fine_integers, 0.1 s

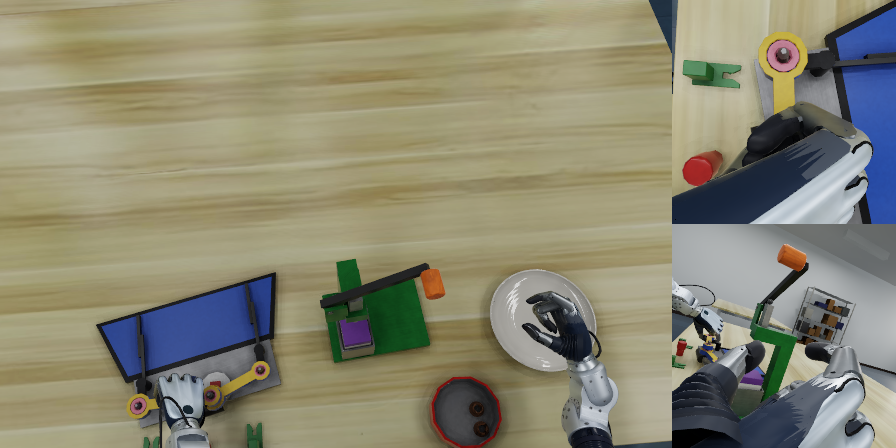R 289 -237 221, 17 95 27, 91 -26 32, 28, tips 12 74 136, 13 115 135, -1 78 86, -15 79 84, -29 84 78. L 216 320 62, 4 38 -92, 100 6 7, 16, tips -4 85 130, -7 114 131, 4 82 83, 18 84 81, 32 88 73. Camera 71 45 1030, 43 0 -90, -5 -100 -2
28904,-23717,22091,-9861,-11629,-17505,2787,1236,7417,13585,1315,11466,13461,-61,7792,8573,-1504,7939,8399,-2937,8390,7776,21586,31985,6236,-19516,-21076,-4533,1554,-385,8497,13017,-688,11375,13087,379,8171,8334,1795,8367,8082,3190,8810,7338

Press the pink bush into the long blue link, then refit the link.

28902,-23700,22077,-9858,-11637,-17494,2962,1226,7446,13575,1315,11466,13461,-60,7792,8570,-1504,7939,8399,-2937,8390,7775,21579,31893,5687,-19554,-21005,-4551,0,-394,8460,13035,-674,11304,13065,379,8172,8333,1795,8367,8081,3190,8810,7338
